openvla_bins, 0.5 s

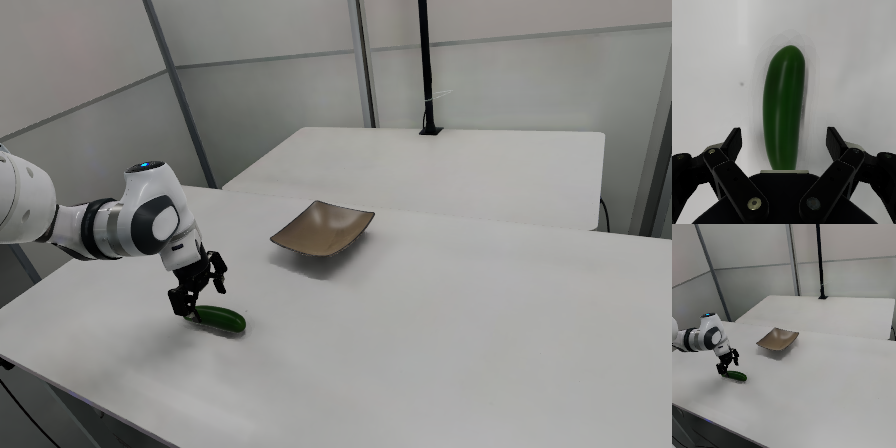R -278 185 974, 18 82 54, -39 56 -73, 89. Camera 677, -18 -83 -53

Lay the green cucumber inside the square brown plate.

132 140 136 128 128 128 255
